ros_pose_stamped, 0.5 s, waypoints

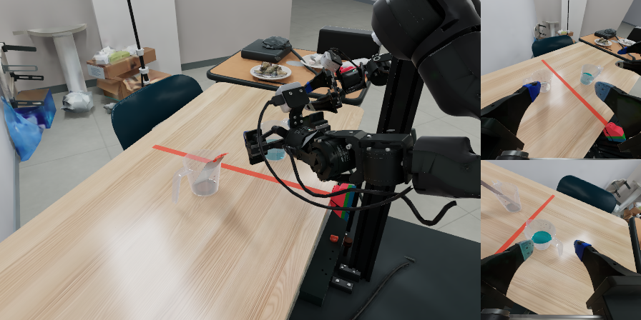R 229 -179 160, 85 29 -44, 39 -90 17, 69. L 215 114 217, 77 -59 -26, -60 -80 3, 94. Camera -6 688 565, 37 -74 -57, -90 -44 0
right_pose: {position: {x: 0.2286, y: -0.1785, z: 0.1602}, orientation: {x: -0.819, y: -0.217, z: -0.530, w: 0.035}}
right_gripper: {position: 0.0690}
left_pose: {position: {x: 0.2152, y: 0.1144, z: 0.2167}, orientation: {x: 0.755, y: -0.245, z: 0.573, w: 0.203}}
left_gripper: {position: 0.0936}

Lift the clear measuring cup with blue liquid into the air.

right_pose: {position: {x: 0.2116, y: -0.1781, z: 0.0776}, orientation: {x: -0.810, y: 0.007, z: -0.566, w: -0.151}}
right_gripper: {position: 0.0322}
